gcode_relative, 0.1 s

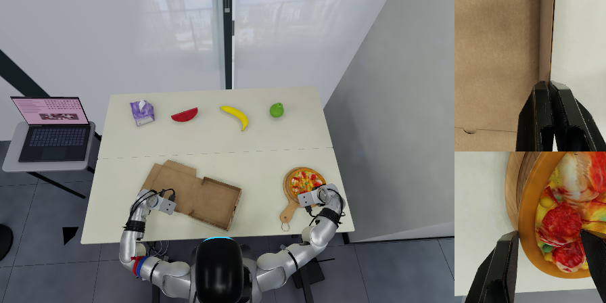R 262 -399 56, 17 -5 -98, 97 17 16, 45. L 284 256 45, 6 -3 -100, -91 42 -7, 2. Camera 27 -24 1062, 43 -2 -90, -8 -100 -2

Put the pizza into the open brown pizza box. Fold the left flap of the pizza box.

T1 G91 G1 X-0.9 Y-0.2 Z-0.3 A-0.1 B0.0 C-0.1 S0.0
T2 G91 G1 X-0.2 Y0.4 Z1.2 A0.7 B0.9 C0.0 S0.0
